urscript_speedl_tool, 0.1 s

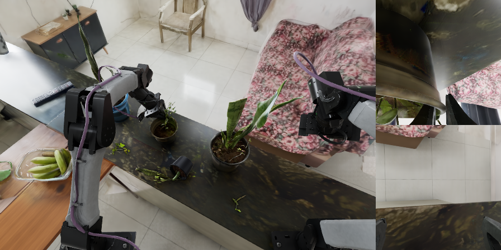R 437 492 333, 53 82 23, 81 -41 -41, 89. L -96 621 503, 51 86 -1, -4 3 100, 9. Camera 692, 0 80 59, 100 0 0

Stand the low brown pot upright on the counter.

speedl(in_tool([0.000, 0.000, 0.000, 0.00, 0.00, 0.00]), a=5) # right
rq_move(0) # right
speedl(in_tool([-0.007, 0.019, -0.014, -0.09, -0.05, 0.05]), a=5) # left
rq_move(163) # left
